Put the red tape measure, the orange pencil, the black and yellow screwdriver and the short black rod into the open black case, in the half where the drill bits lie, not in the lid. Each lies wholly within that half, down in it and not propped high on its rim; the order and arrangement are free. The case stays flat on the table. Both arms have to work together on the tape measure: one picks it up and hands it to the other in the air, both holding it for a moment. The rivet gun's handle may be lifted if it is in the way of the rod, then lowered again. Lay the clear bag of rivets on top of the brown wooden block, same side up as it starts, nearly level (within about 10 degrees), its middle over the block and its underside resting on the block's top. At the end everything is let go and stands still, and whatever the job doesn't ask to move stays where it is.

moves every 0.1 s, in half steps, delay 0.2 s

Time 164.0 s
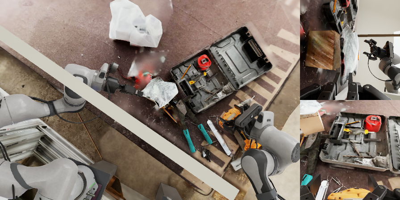C580 R589787287456574550577502564088e611714138 L492785306594523475522403492019e350718251

L499530506502500510490
L499530506502500510490
L499528506502500510490
L499520506500500509490
L498510505499500506490
L497506503
L497504503
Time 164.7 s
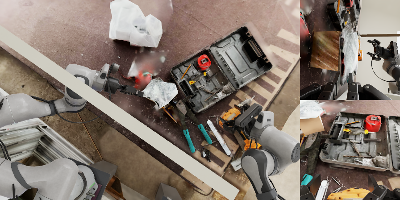C580 R589787287456574550577502564088e611714138 L492788306593526475524403490019e350718252

L497504503
L497502503
L497502503
L497502503
L497502503
L497502503
L497502501
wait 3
L497502501499500502540
L498502499499500502540
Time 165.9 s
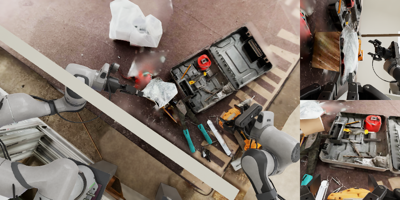C580 R589787287456574550577502564088e611714138 L492789306593527475525404490019e351718253

L498502499499500502540
L498502499501500503532
L498502499501500503523
L498504499501500503514
L498504499499500502505
